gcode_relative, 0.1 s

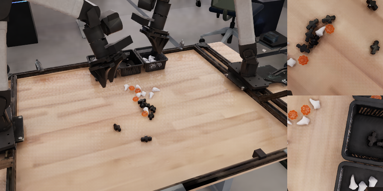R 211 -155 110, -7 33 -94, 99 16 -2, 27. L 54 108 101, -36 -27 -89, -63 77 2, 39. Camera -727 264 595, 77 -29 -57, -35 -94 0

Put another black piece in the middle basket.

T1 G91 G1 X-24.7 Y5.8 Z-3.5 A1.7 B0.2 C1.8 S34.6
T2 G91 G1 X-23.5 Y2.2 Z-5.0 A0.2 B-0.5 C-3.8 S41.8
